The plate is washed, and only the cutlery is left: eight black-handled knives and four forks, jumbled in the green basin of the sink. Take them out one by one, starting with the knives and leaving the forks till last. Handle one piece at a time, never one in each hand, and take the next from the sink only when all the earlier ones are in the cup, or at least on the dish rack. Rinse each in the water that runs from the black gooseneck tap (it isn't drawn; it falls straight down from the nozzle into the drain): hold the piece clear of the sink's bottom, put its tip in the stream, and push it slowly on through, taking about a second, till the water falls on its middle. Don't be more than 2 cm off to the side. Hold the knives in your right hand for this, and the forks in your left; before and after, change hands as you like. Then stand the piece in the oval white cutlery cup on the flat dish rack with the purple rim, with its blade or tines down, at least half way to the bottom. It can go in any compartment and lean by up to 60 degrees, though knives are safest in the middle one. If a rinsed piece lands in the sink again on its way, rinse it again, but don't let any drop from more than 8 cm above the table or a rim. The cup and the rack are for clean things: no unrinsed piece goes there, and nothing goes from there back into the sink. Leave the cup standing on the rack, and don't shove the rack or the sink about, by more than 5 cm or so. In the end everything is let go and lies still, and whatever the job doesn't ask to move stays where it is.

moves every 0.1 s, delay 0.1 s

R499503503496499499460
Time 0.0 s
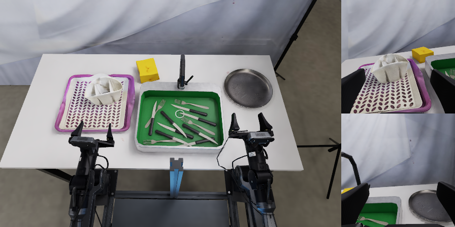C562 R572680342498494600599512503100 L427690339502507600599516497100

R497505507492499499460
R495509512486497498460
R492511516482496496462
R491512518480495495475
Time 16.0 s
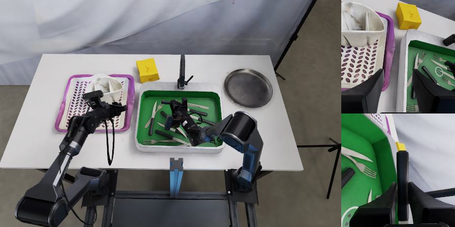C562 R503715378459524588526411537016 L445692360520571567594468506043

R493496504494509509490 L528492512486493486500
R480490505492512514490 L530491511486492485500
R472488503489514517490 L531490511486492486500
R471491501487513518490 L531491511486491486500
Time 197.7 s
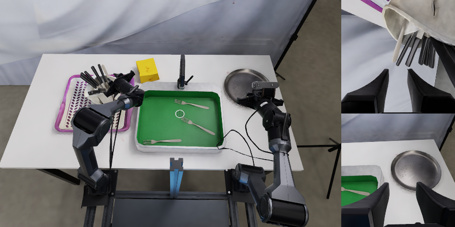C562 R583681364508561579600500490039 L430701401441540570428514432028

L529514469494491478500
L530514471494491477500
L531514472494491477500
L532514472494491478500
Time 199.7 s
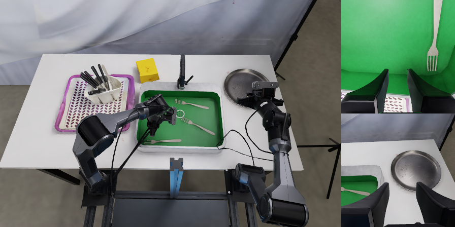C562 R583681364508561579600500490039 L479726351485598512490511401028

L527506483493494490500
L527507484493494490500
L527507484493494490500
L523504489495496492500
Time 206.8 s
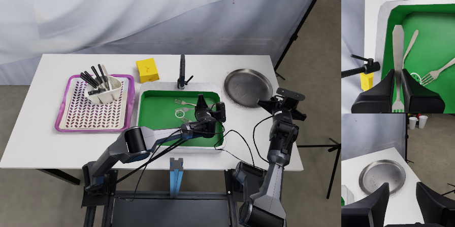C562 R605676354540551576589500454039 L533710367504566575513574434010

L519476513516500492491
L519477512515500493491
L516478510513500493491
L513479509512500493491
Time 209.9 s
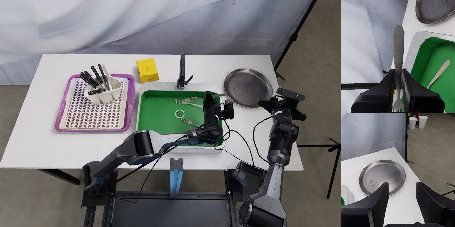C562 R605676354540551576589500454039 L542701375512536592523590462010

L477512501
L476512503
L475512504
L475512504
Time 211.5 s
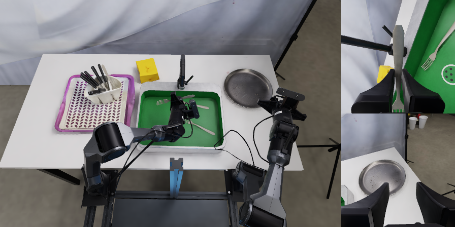C562 R605676354540551576589500454039 L507706378513545588531583453010

L472504508479496486491
L474504508479496485491
L477503508481496483491
L480502509483496482491
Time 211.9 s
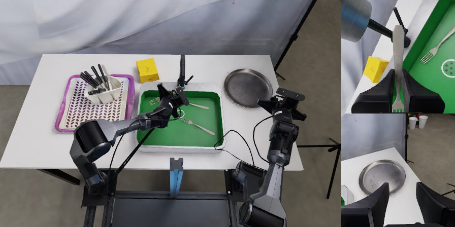C562 R605676354540551576589500454039 L499704381517558580545567442010

L482500510485496480491
L484499511487496478491
L485497512490495477491
L485496513491494477491
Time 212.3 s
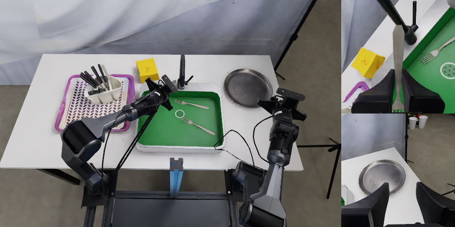C562 R605676354540551576589500454039 L492701385525564573563547437010

L484494515494493476491
L483492516496493476491
L482491517499491476491
L481489519501490477491
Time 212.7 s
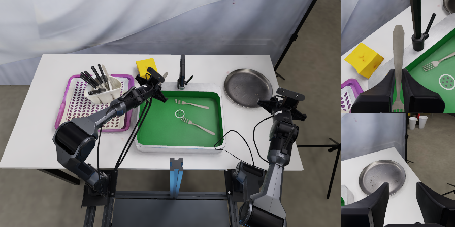C562 R605676354540551576589500454039 L485698391535560572579522443010

L479488521503487477491
L476487523505486478491
L473486523507484479491
L471485523508483481491
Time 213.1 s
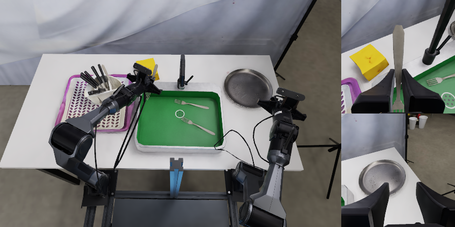C562 R605676354540551576589500454039 L479694397537550578588507453010

L467484524510481484491
L462484524511479486491
L458484523511477489491
L456486522511476491491
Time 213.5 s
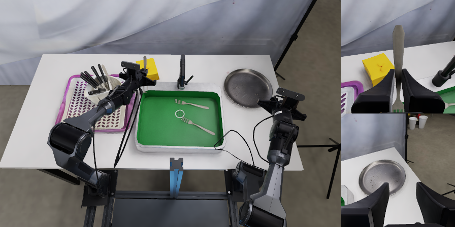C562 R605676354540551576589500454039 L471688404529536589595494471010

L453489520510475494491
L450492519509474496491
L449494517507473499491
L448494515506472500491
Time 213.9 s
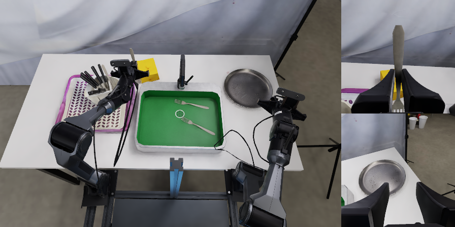C562 R605676354540551576589500454039 L458682410509524597599488493010

L448492513505472501491
L449491510505472502491
L450493506503472503491
L451496504502472503491
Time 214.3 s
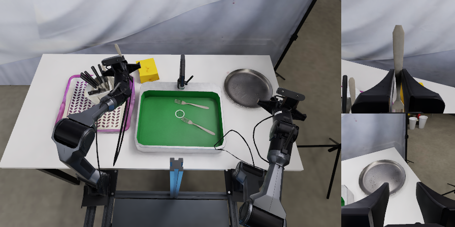C562 R605676354540551576589500454039 L444678414482518597597487520010

L452500501500471503491
L454503498498471504491
L456510495496472504491
L459516493495472503491
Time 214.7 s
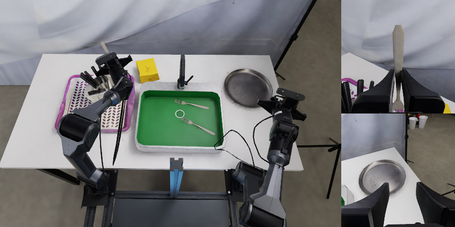C562 R605676354540551576589500454039 L430676416455515588588488547010

L471529492495478503491
L482540492496484502491
L492546492497490502491
L500549492498494501491
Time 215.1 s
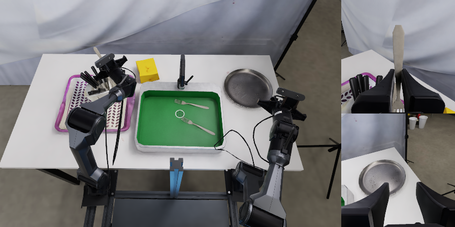C562 R605676354540551576589500454039 L422684414438517576576491564010

L502547491498496502491
L501540492498497503491
L500532493499498503491
L498521494499498503491
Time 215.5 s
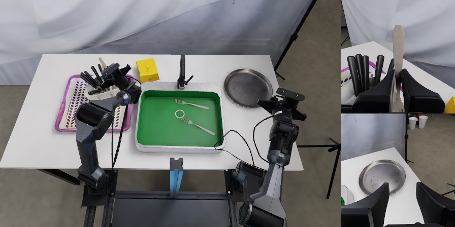C562 R605676354540551576589500454039 L424697413436519574574491566010

L497518494499498503491
L497517494499498504491
L497518494499498504491
L497517494499498504491
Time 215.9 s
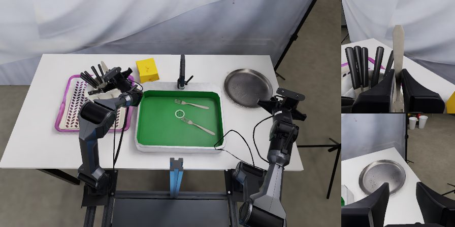C562 R605676354540551576589500454039 L425702413436519574574491566010

L498516494499498503491
L499515494499499503491
L499516495498499503491
L500517495498499502491
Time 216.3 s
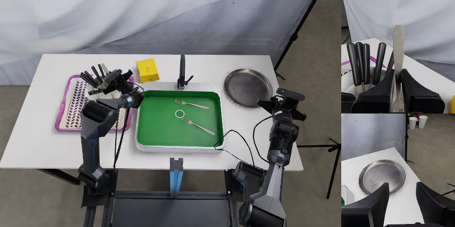C562 R605676354540551576589500454039 L425704412435518574574491567010

L500514495498499502491
L500511495
L500510496
L500510496
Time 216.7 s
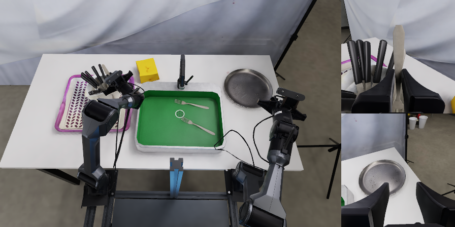C562 R605676354540551576589500454039 L424706412434518573573492568010

L500510496
L500508496
L500504497
hold
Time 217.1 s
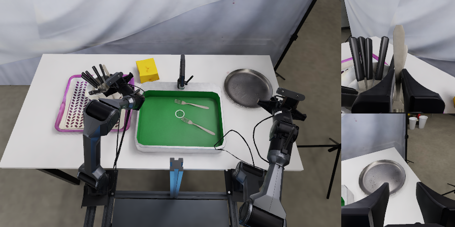C562 R605676354540551576589500454039 L425708411434518573573493568010

hold
hold
hold
L499500500500500501523
L499500500500500501523
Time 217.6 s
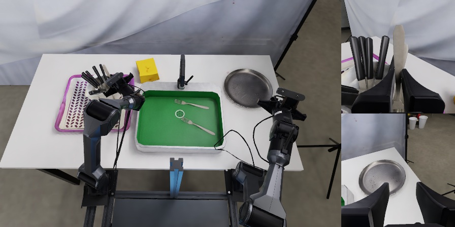C562 R605676354540551576589500454039 L425708411434518573573494568013

L499500500500500500516
L498499500
L498499500
L498499500
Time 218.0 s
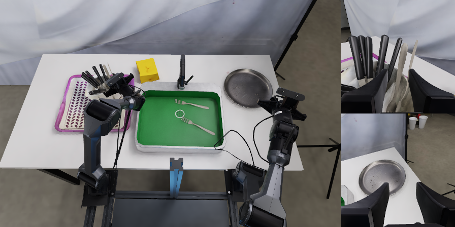C562 R605676354540551576589500454039 L425709411434518573574494567031

L498499500
hold
hold
L504495495
L509491490
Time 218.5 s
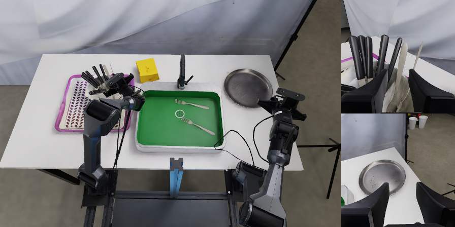C562 R605676354540551576589500454039 L425709411434518573574494567031

L521492487498505499500
L532494485495510499500
L540502488491516498500
L544509493489519498500
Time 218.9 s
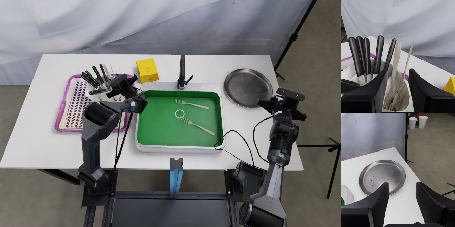C562 R605676354540551576589500454039 L432706407440520578578495562031

L544514496488522498500
L545514498488523499500
L545514498488524500500
L546513497489525500500
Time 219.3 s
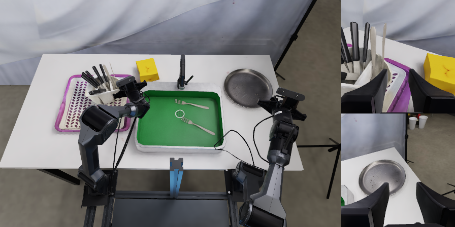C562 R605676354540551576589500454039 L446710406459531586590499543031

L546513495489525501500
L546513494490525501500
L545512493490525502500
L545512491490525502500
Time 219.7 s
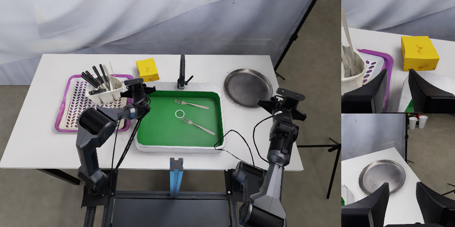C562 R605676354540551576589500454039 L460715404483542589598503518031

L544511490490526503500
L543511488491526504500
L543510487492526504500
L542509486492525505500
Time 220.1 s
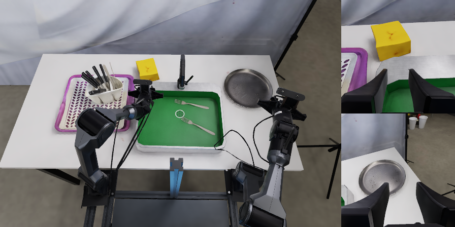C562 R605676354540551576589500454039 L474719401506551586599506490031

L541508485492525505500
L541506486493526505500
L541504486494526505500
L539504485495526506500
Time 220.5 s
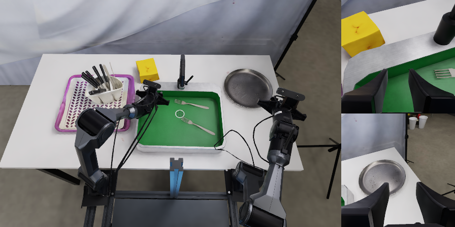C562 R605676354540551576589500454039 L487723395528561574591509459031

L537505484495525507500
L536506483495524507500
L535506482495524508500
L534505481495525508500
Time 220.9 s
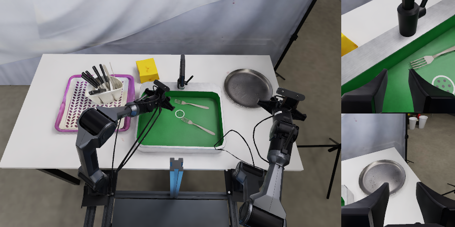C562 R605676354540551576589500454039 L496725390540567563578512438031

L532505480496525509500
L531504479496525509500
L530504479497525510500
L529503479497525510500
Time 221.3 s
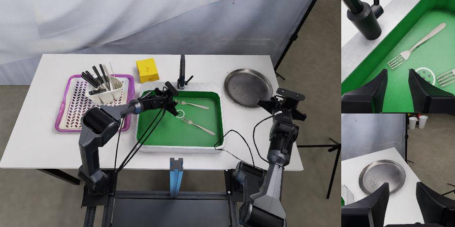C562 R605676354540551576589500454039 L506727384548574548557515419031

L527502478498525511500
L526501477498525511500
L525500477499525511500
L524499476499524511500
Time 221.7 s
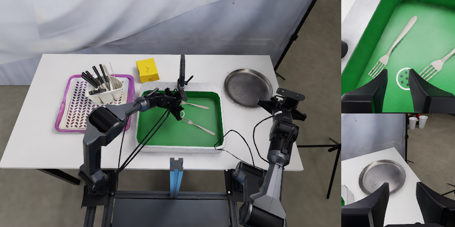C562 R605676354540551576589500454039 L514728377549581532531518407031

L524498476499524511500
L523497475499524512500
L523496475500524512500
L522496474500524512500
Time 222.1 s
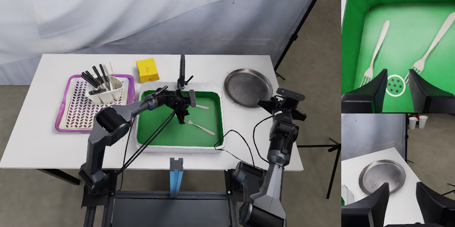C562 R605676354540551576589500454039 L521728369544588518500520402031

L522497473500524512500
L521497472500523513500
L521500472501522513500
L519502474501520512500
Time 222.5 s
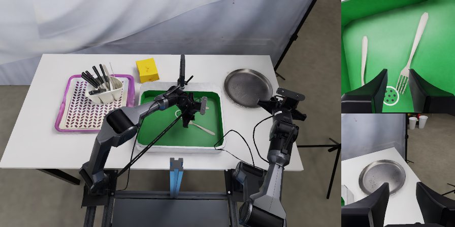C562 R605676354540551576589500454039 L528727362536593509476519405031

L516503479500516509500
L512506485500512507500
L509508489500508505500
L508508492500506504500
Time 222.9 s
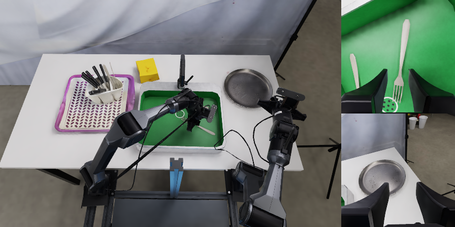C562 R605676354540551576589500454039 L533729356527596505458516411031

L507507493499505503500
L507506494499505502500
L507505494499505501500
L507505493500505501500
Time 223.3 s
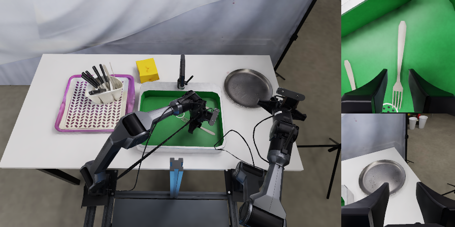C562 R605676354540551576589500454039 L534732355525597504455515412031

L507504493500505502500
L505502494500504501500
L504500496
L502498497
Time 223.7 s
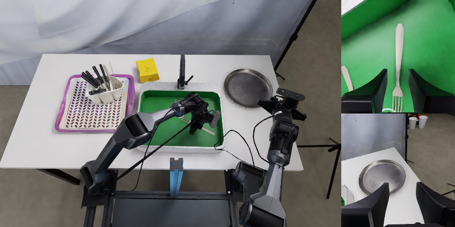C562 R605676354540551576589500454039 L535734354524597503452515414031

L502498497
L502498497
L502499497
L502498497
L502499498
L501499498
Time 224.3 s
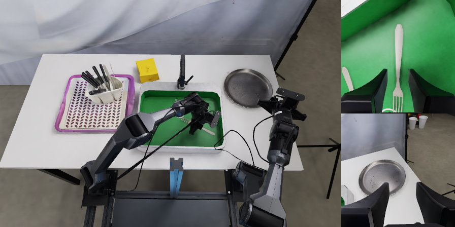C562 R605676354540551576589500454039 L536733354524597503451515414031

hold
hold
L502508499
L504514500
L505517500
